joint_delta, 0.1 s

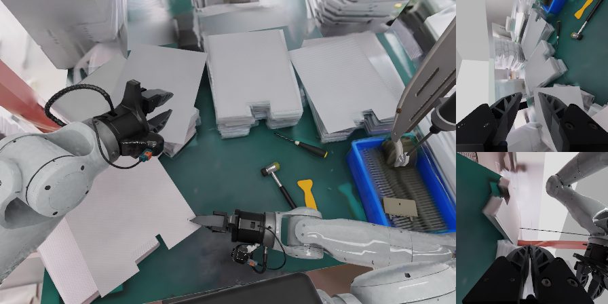R joints -90 -28 32 -129 -64 -5 -18, 229 50 165, 33 94 -1, 0 1 100, 2. L joints 48 -33 -62 -134 13 18 -60, 422 53 342, 62 -61 -49, -40 29 -87, 30. Camera 97 0 790, 40 -9 -91, -21 -98 0

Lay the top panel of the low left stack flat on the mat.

R471553506489508523457498
